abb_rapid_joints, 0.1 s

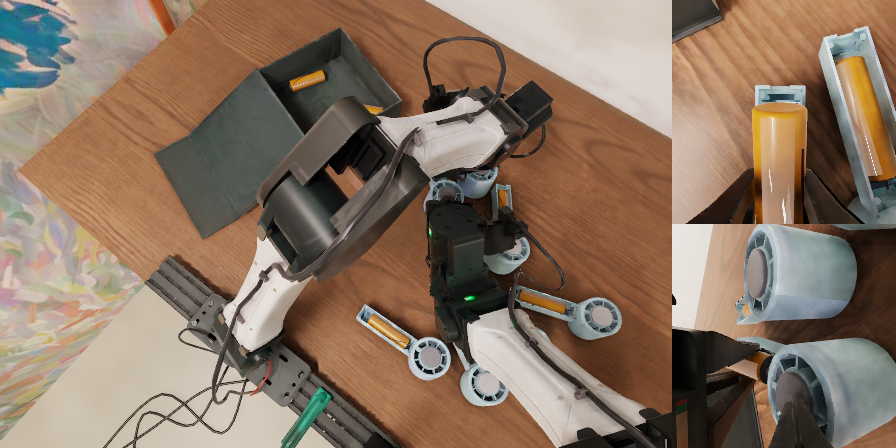R joints 54 119 65 21 23 90, 371 136 67, 77 38 -51, -33 -45 -83, 0. L joints -17 119 87 -45 -23 -59, 438 198 56, 29 33 -90, 72 -69 -2, 21. Camera 57 118 704, 26 21 -94, 61 -79 -1
T_ROB_R: MoveAbsJ [54.0,118.9,65.2,21.0,22.7,89.8], vmax, fine, tool0;
T_ROB_R: g_MoveTo 0.0;
T_ROB_L: MoveAbsJ [-17.0,118.7,86.7,-45.4,-23.5,-59.1], vmax, fine, tool0;
T_ROB_L: g_MoveTo 21.0;

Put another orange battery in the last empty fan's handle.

T_ROB_R: MoveAbsJ [54.1,119.2,65.0,20.0,22.2,89.7], vmax, fine, tool0;
T_ROB_L: MoveAbsJ [-17.1,118.7,86.3,-45.4,-23.5,-60.2], vmax, fine, tool0;
T_ROB_L: g_MoveTo 9.4;
